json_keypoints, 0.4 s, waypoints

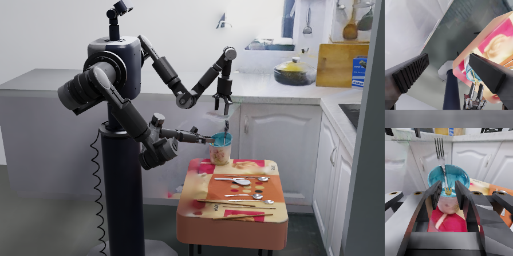R 401 211 140, 76 57 -30, 60 -80 -1, 28. L 446 412 221, -9 1 -100, 65 -75 -7, 74. Camera 521 -1772 926, -10 93 -34, 99 11 0
{"right": {"points": [309.0, 142.3, 175.7, 386.5, 230.1, 140.0, 415.0, 191.7, 139.6]}, "left": {"points": [457.1, 411.4, 340.5, 476.3, 376.9, 217.9, 415.1, 447.5, 224.1]}}

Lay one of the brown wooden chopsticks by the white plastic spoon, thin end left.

{"right": {"points": [308.2, 140.5, 180.4, 385.7, 228.3, 144.7, 414.8, 188.8, 144.2]}, "left": {"points": [455.1, 411.8, 339.4, 474.2, 377.3, 216.8, 412.8, 447.8, 223.2]}}
